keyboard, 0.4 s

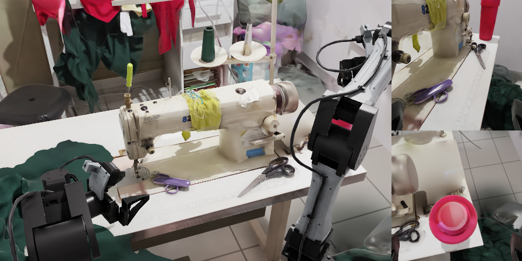R 406 572 917, -10 71 70, 99 -1 15, 97. L -151 745 715, 75 13 64, 65 -1 -76, 98. Camera 888, 0 63 78, 100 0 0

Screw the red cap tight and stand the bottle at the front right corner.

R> f1
